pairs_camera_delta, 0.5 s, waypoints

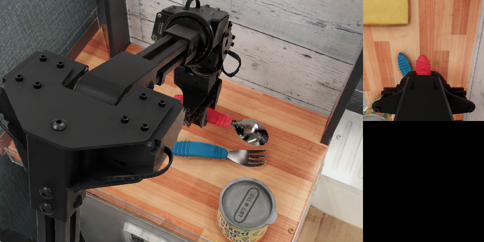R 27 -16 665, -2 54 84, 45 -74 49, 22. Camera 609, 0 -54 -84

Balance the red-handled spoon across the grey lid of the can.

position x=+16 y=+68 z=-91 rotation rx=+1.9 ry=-14.8 rz=-23.3 grip=-6
